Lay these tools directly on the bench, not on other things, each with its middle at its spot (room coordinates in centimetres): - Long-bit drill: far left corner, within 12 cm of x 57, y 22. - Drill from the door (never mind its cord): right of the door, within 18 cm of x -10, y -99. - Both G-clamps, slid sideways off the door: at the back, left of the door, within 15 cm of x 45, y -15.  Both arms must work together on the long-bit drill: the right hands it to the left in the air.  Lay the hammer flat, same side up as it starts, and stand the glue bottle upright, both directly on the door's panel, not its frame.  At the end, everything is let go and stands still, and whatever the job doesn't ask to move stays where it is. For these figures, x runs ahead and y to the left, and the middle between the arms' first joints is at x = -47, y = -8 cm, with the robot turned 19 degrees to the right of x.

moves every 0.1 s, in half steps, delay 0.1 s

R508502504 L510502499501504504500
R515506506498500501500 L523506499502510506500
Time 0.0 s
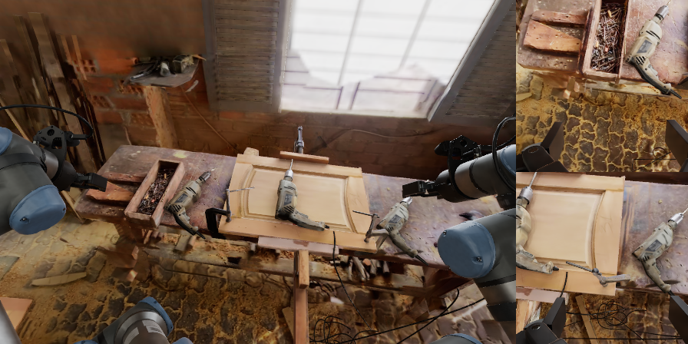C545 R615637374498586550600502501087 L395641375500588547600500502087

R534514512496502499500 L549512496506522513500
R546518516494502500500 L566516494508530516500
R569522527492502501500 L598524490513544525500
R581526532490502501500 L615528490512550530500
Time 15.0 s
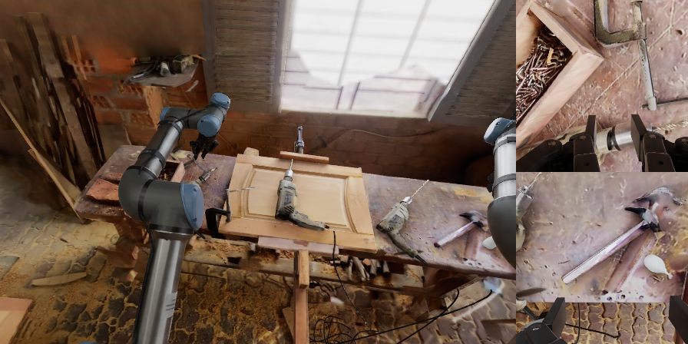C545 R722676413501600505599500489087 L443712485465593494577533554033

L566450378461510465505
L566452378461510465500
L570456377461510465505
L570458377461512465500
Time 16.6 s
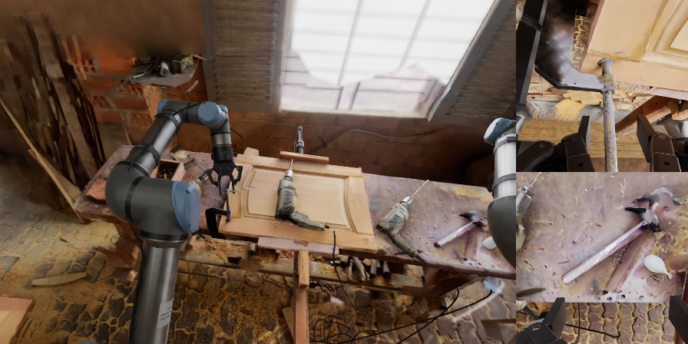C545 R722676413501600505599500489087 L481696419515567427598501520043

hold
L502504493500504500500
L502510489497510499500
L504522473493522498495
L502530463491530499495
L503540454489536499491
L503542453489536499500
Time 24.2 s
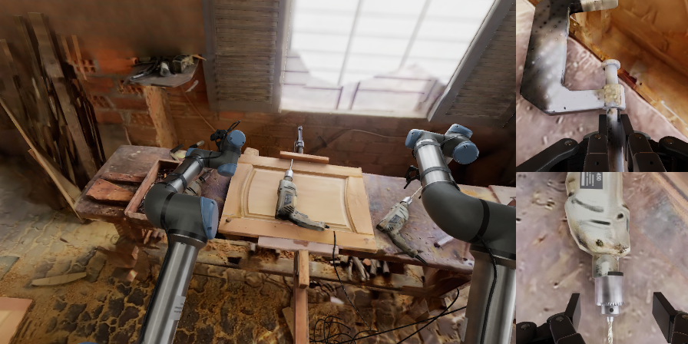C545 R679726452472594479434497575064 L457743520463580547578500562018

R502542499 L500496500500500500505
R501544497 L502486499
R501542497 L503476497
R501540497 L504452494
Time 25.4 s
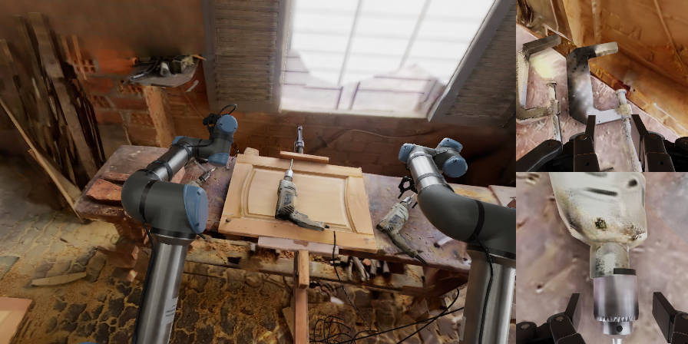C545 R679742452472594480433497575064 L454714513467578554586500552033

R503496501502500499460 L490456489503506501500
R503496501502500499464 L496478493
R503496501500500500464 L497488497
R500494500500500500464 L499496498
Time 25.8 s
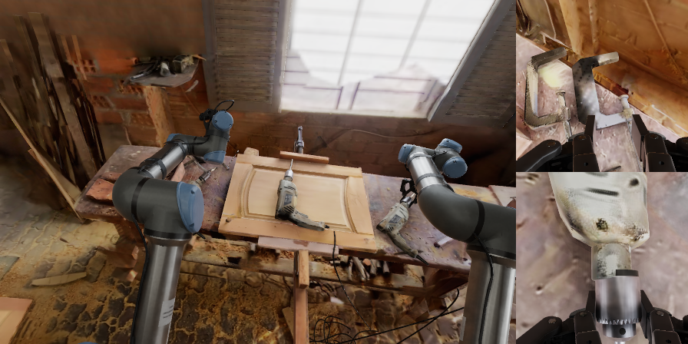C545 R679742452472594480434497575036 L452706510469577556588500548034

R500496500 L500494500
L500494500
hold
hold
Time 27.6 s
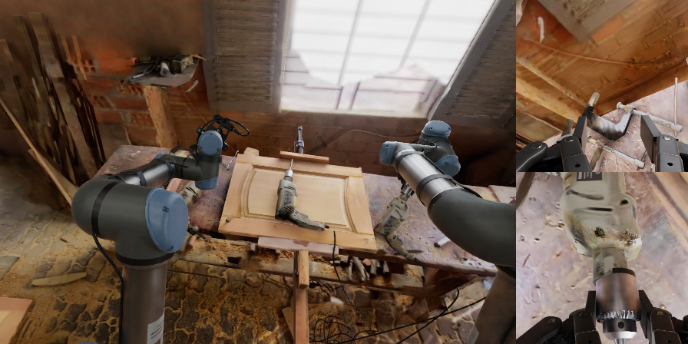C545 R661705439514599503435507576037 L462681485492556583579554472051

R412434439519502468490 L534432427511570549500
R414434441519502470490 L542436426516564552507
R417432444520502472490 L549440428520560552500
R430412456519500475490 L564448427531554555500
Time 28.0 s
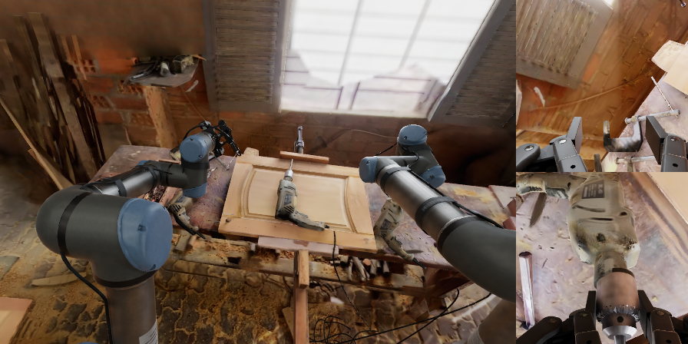C545 R645694428533594513438511578037 L469668472511549586541577451059

R442396467516500478490 L572454427535552553500
R500500500500500500490 L500500500500500500500
R500500500500500500490 L500500500500500500500
R520538502493502504465 L489506510496492493500
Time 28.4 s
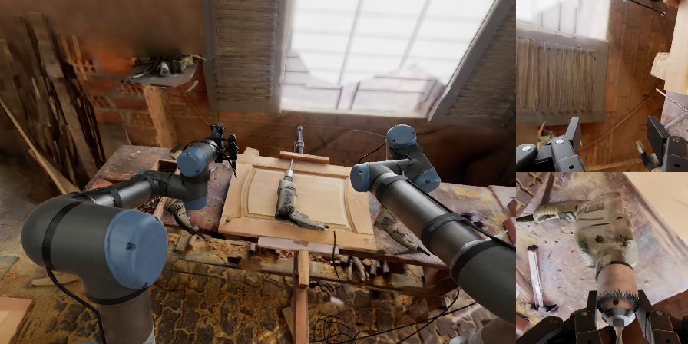C545 R639685424539590519439510578036 L478662463522540589509590457060

R495486498501500497464 L522496478510514516500
R503494501502500499464
R501494502
R501494502
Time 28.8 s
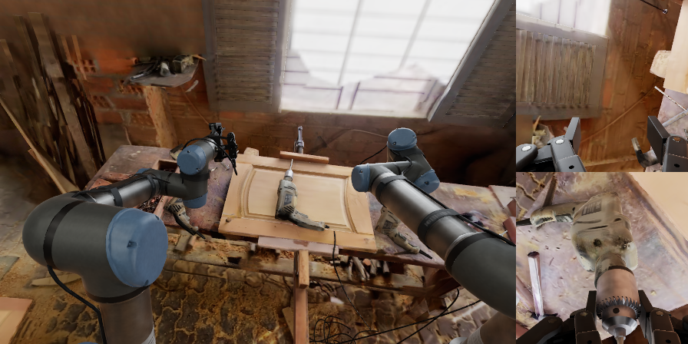C545 R641691424537591516439512578036 L476662464520541589514589456060

R503494501
R503494501
R503484501 L507498496505502502500
R503472501503500497490 L514496491509506508500
R503444503506500494490 L528492478516512516500
R501422504508500491490 L538494470520516521500
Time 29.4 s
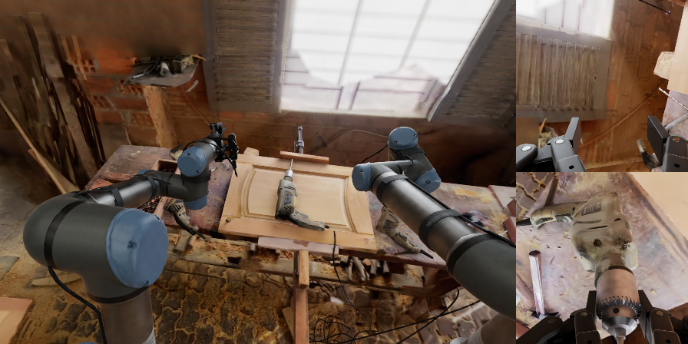C545 R641689424538591516439512578036 L478661463521538590510591459060

R499392504509500489490 L558486455529522530500
R497378503509500489490 L569482449536528536500
R479366507511496490490 L584478437545534544500
R463366509509494495490 L591476431548538549500
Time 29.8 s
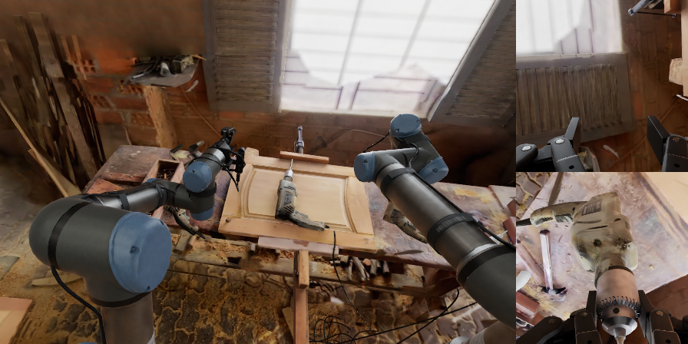C545 R641671424544588520440512579036 L488657455528525593488597477060

R432372513508490499490 L599474424554538551505
R420380515507490502490 L599474424552538552505
R392404518508488504490 L601474423554540551506
R382424519506488504490 L599474424552540552500
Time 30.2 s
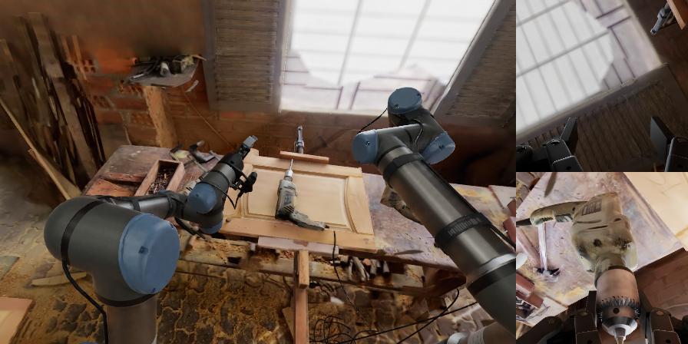C545 R628650426543586526435509576036 L505652442545507589457589515065

R364450521506486504490 L600474421554540551500
R358464523506486504490 L598476422552538552500
R352476523505488502490 L599474426554538551500
R352478525505488502490 L598474428554538551500
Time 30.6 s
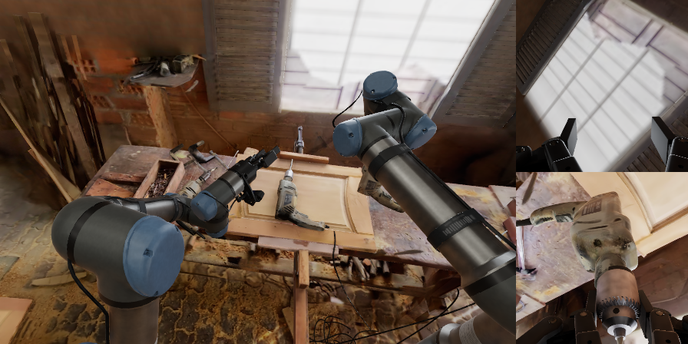C545 R604642429538587532429505570036 L523647428565497576441560554067

R358478523505488502490 L599474445548536547500
R366480523506488504490 L599482462542534543500
R388480519505490502490 L592488496532526531500
R407484517503492503490 L583500520526520525500
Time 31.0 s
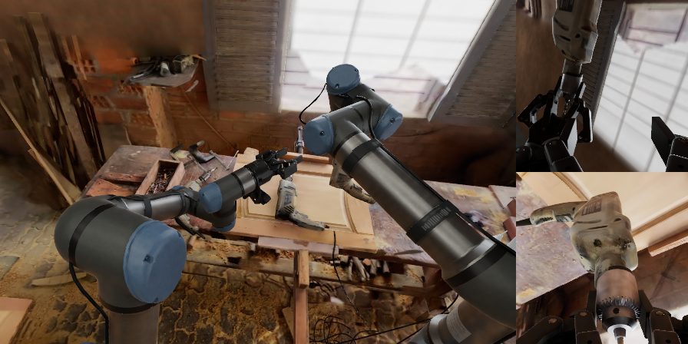C545 R579639433534587537424502565036 L540642419581498558444523579067

R436488511 L561506530515510514500
R455490509 L544504523510508511500
R480494505 L520506510504502505500
R491494503 L508504506
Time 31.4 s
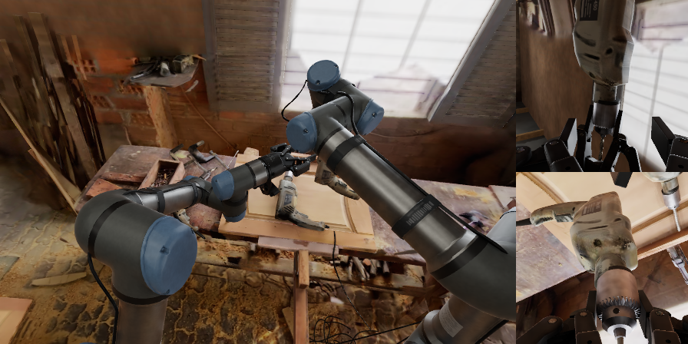C545 R568637435532587538422501563036 L550642423585501552448509585067

R501494502 L502506499
R501494502 L500506500
R501494502 L502506499
R501494502 L500506500
R501494504 L500506500
R501496502 L500506500
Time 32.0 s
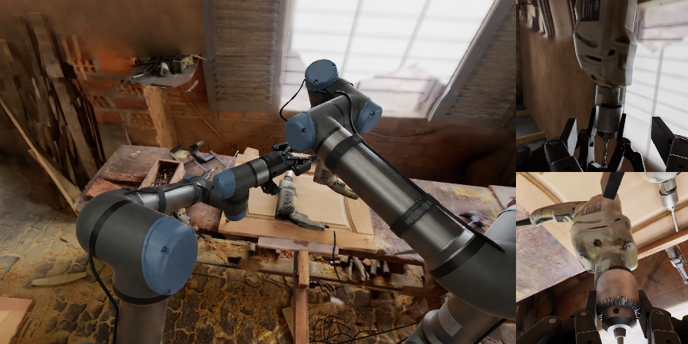C545 R567637435532587538422501563036 L551642424585501552448509585067

L500504500
L500504500
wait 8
L513500506501494497500
L525500511501488497500
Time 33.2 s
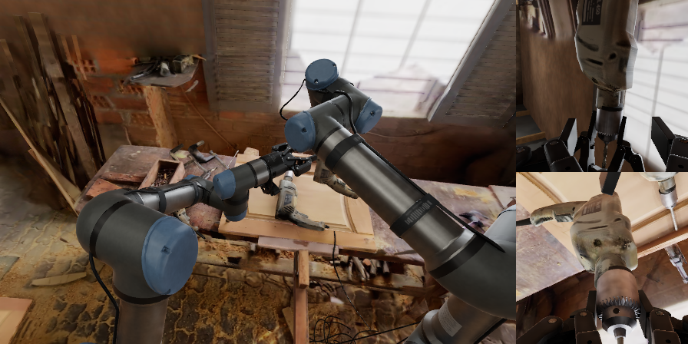C545 R567637435532586539422501563036 L551642424585501553448509585067

L555498525502476495500
L572496537504466494500
L585498549504470494495
L578498556503482497495
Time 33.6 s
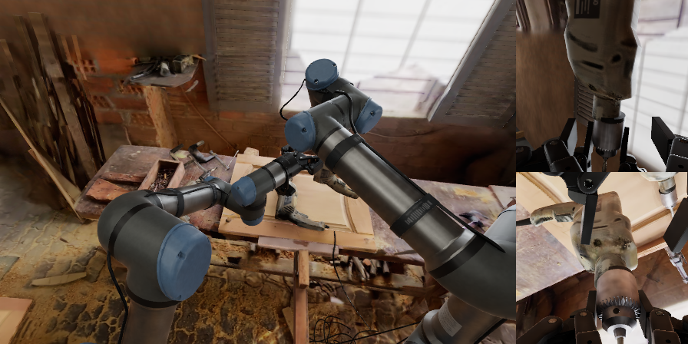C545 R567637435532586539422501563036 L559642428578498563438509578067

L559498548500494500495
L541496534
L518498515500500500460
L509498508500500500460
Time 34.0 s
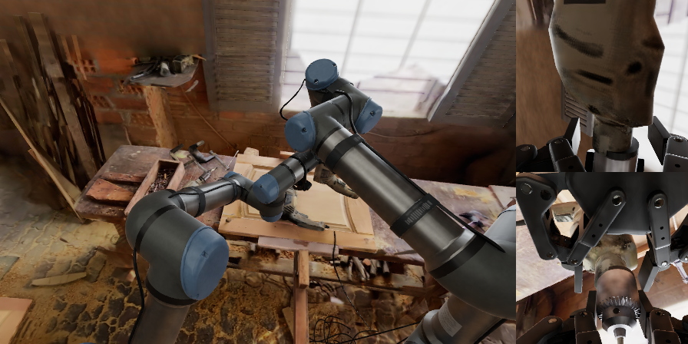C545 R567637435532586539422501563036 L570642436572497569431509572060

L503500501500500500460
L501498502500500500460
L500498500500500500463
L500498500500500500463
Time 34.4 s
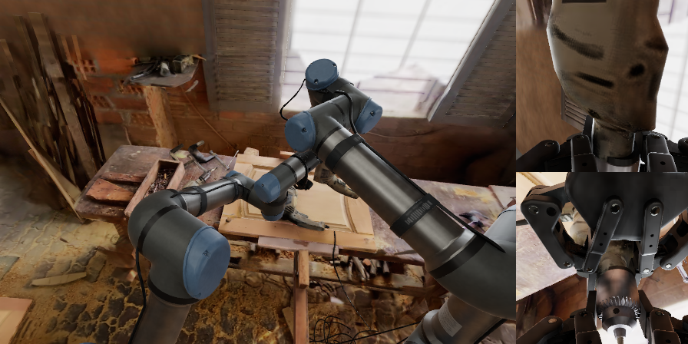C545 R567637435532586539422501563036 L571642437572497569432509572036

L500498500500500500463
R500500500500498500526
R500500500500498500526
R496490495500498500526
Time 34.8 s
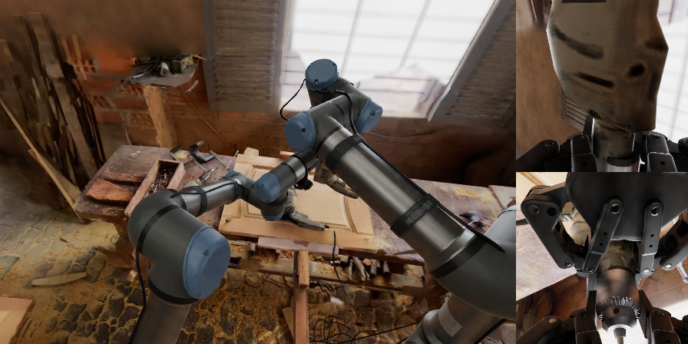C545 R567636435532586539422501562038 L571642437572497569432509572036

R492482490500500500520 L500494500
R482460479500500500507 L499492498
R476442472 L499492498
R471428465 L499492498
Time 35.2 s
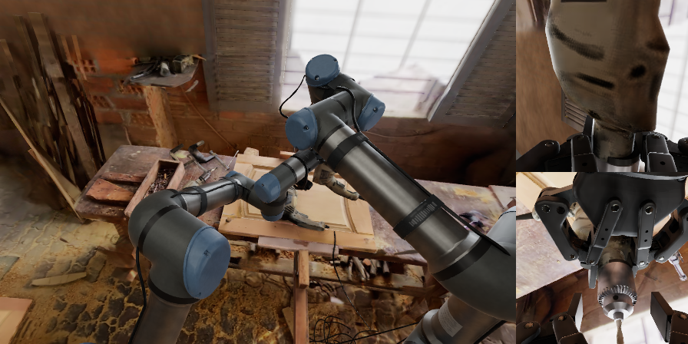C545 R565631433532586540422500562061 L571643437572497569432509572036

R471428465 L499492498
R478446474 L499492498
R483464482 L500492500
R492490494 L489492504
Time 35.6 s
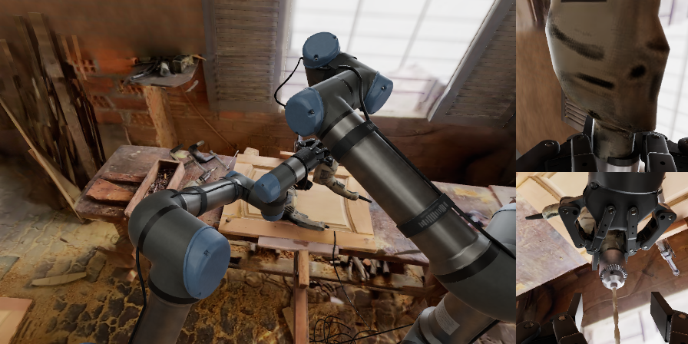C545 R561619427531586540422500562061 L571643437572497569432509572036

R493498498 L480494509499498498490
R498506501 L455496522499494498490
R498506501 L438496530497492499490
R498506501 L407494544498488501490
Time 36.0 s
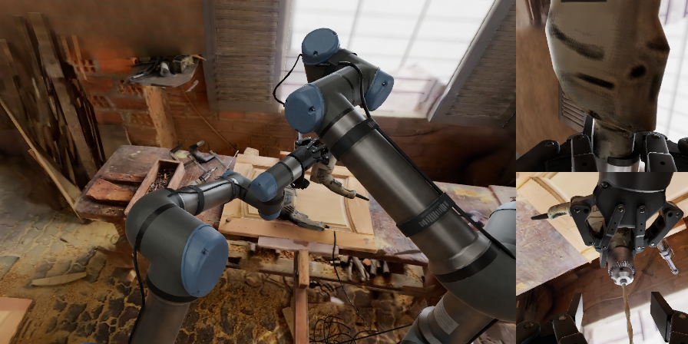C545 R561617427531586540422500562061 L566642439571497570430509571036

R498506501 L392494550496488501490
R495516504496500501500 L375496560496484501490
R492526509494498502500 L366496561496482501490
R487554517487494505500 L360500561496476499490
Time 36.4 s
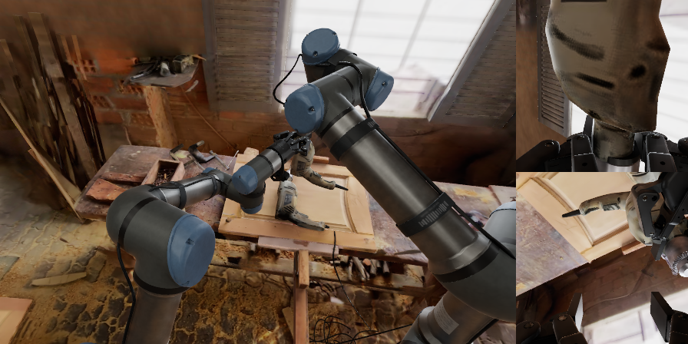C545 R560618427531587540422500562061 L547642449565499576424510565036

R485572524481492506500 L359504559496472499490
R478600535474488511500 L358510555496466499490
R474614541470486512500 L357514553496462499490
R471630546468482513500 L354516550493458498490
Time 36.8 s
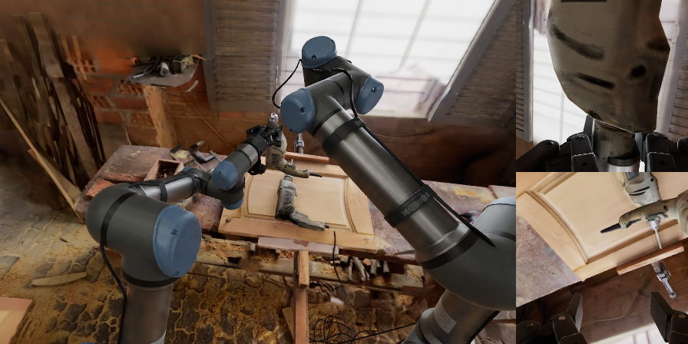C545 R558628431525591533419502558061 L525643458553501585415512552036

R471634546467482514500 L354516550493458498490
R472634548467482515500 L354516548493458498490
R471636546465484516500 L356518549493458498490
R469632546467484515500 L356520547493456498490
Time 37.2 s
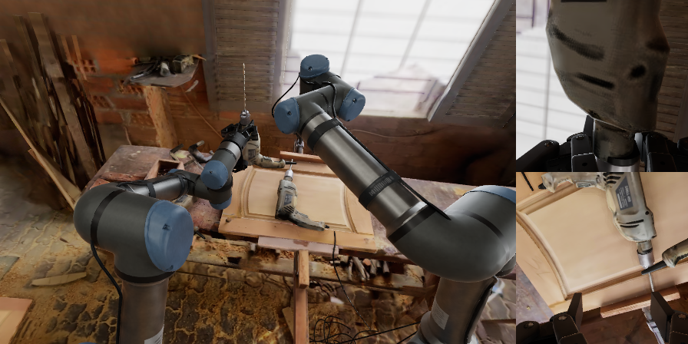C545 R552653440513598514412505547061 L495647468526505597404514525036

R469632546467484515500 L356520549493456498490
R472632548467482515500 L356520547494456500490
R472632548467482515500 L357522551493458498490
R473630545467484514500 L356522549493456498490
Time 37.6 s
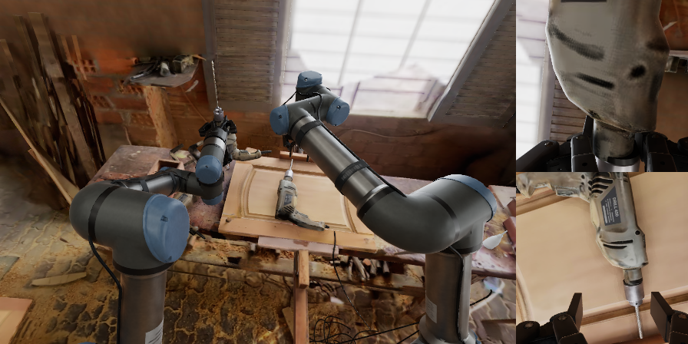C545 R547676448502600495407504536061 L469650477498509600401516497036

R473628543467484514500 L357524551493456498490
R479610537472486512500 L357526551492456496490
R481594530477488512500 L357526551492456494490
R488566519484494508500 L357528553490456491490
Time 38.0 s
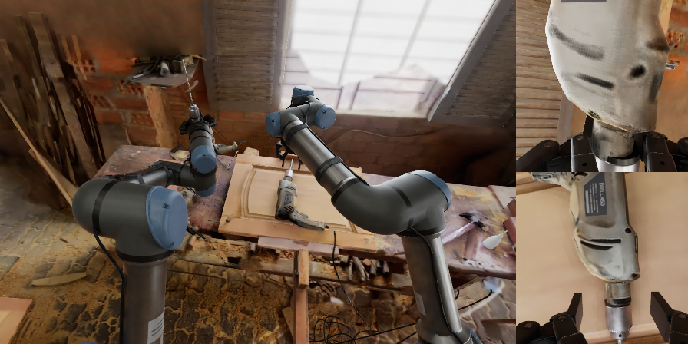C545 R542696456495597477404502526061 L443654486472514595406517470036

R492550513487496505500 L360530554490456491490
R498526505494498502500 L359532557492456488490
R499514503 L361532556492454488490
R501508497 L361530556492454488490
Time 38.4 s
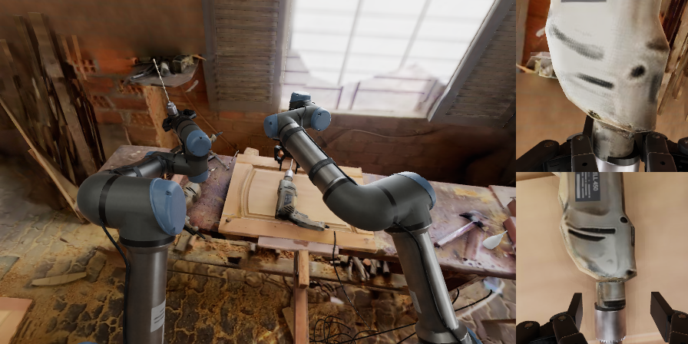C545 R541704458493596471403500524061 L418658496448521583419520444036

R501504497 L361532556492454488490
R501504497 L360534554494456487490
L361536552495458487490
L367540550504466488490
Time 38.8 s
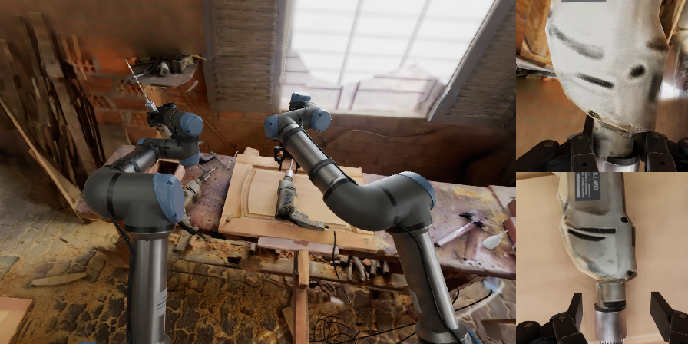C545 R541704458493596471403500524061 L393664505429529564440523423036

R500504500 L372544546511470490490
R500504500 L384558538516476490490
R500504500 L392568531518478490490
R501506497 L421588510513478489490
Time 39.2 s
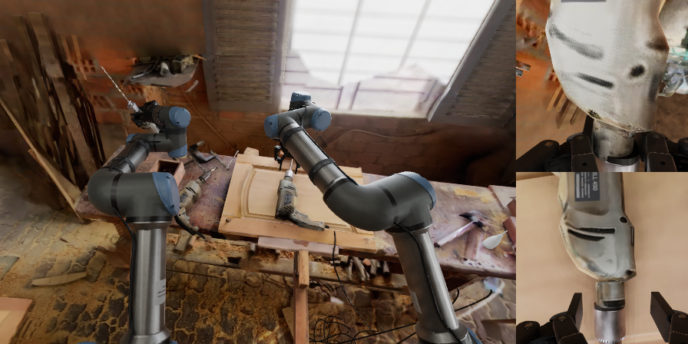C545 R540703458493596471403500524061 L373670513421530553455530416036

R501506497 L444604496508474487490
R501506497 L463614485498476482490
R500504500 L466612486497482478490
L458598487497492472490
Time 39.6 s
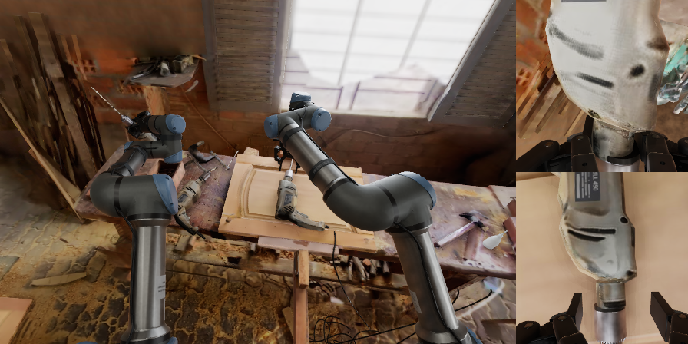C545 R541704458493595471403500524061 L361690513417536542473539412036

L452594489497498465490
L435578490495502455490
L427560491500502449490
L419562492501502442490
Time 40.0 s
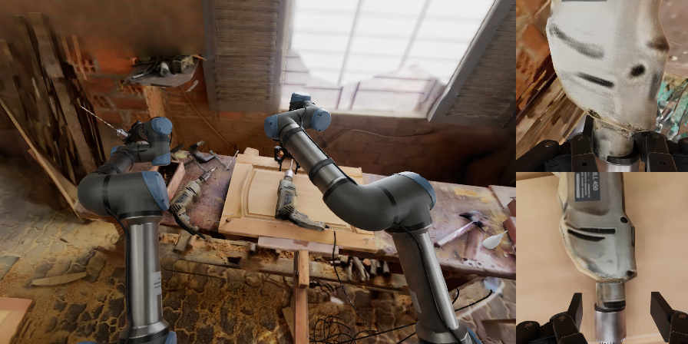C545 R541704458493595471403500524061 L353705511424552539482541411036

L419568492503502440490
L430584494501500436490
L444594496503498434490
L470602500503496434490
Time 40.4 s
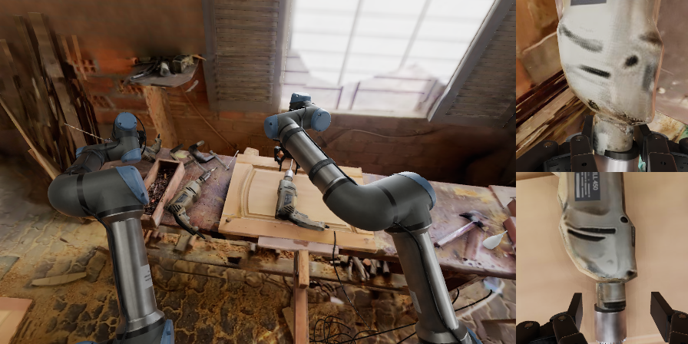C545 R541704458493595471403500524061 L339718510449576541497546411037

L487612500501496436490
L506598500499496448490
L513584500498496456490
L513556500498498471490
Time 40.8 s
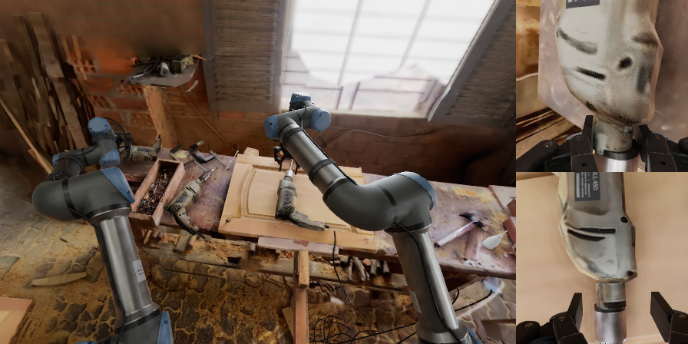C545 R541704458493595471403500524061 L335736510483589541519544412037

L510542499499500477490
L506524498499500490490
L505520496498500494490
L505514496
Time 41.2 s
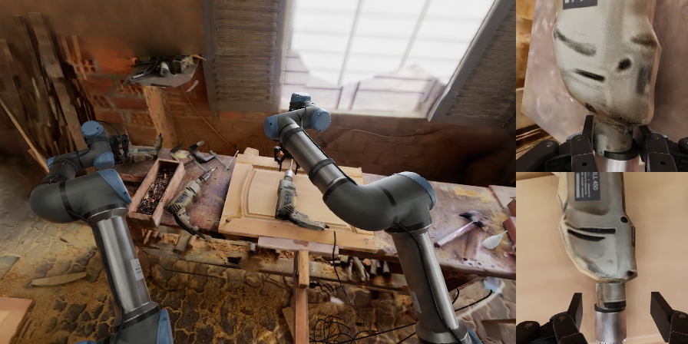C545 R541704458493595471403500524061 L336740511493591542524542413036

L505514496
L505514496
L505514496
L505512496
L505512496
R502512499 L505512496497500499522
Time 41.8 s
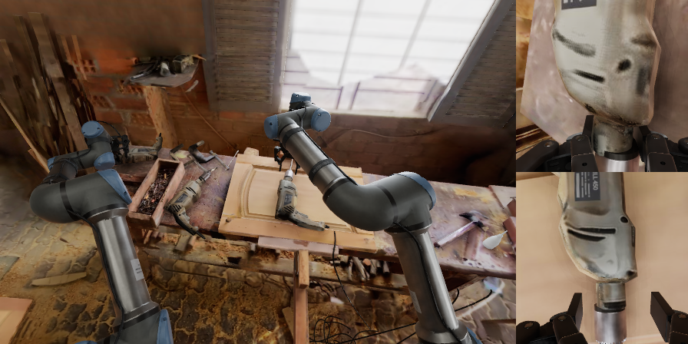C545 R541704458493595471403500524061 L336741511493591542524542413036

R502526499 L503510497497500499522
R503540497 L503510497497500499522
R501542497 L503508497497500499515
R501542497 L504496492
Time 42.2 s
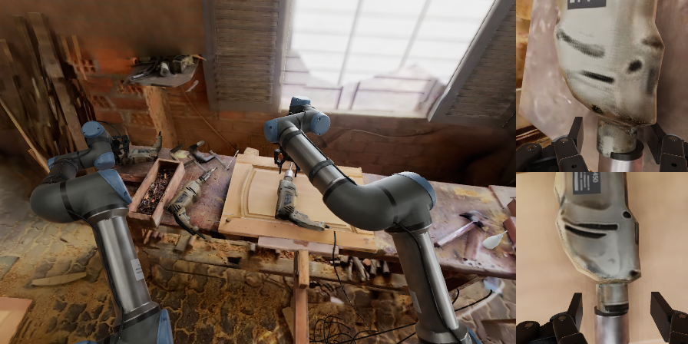C545 R541709458493595471403500524061 L337741510493591541524542412057

R502538499 L504484486
R501538497 L505452473
R501540497 L508428461
R500538500 L517404439
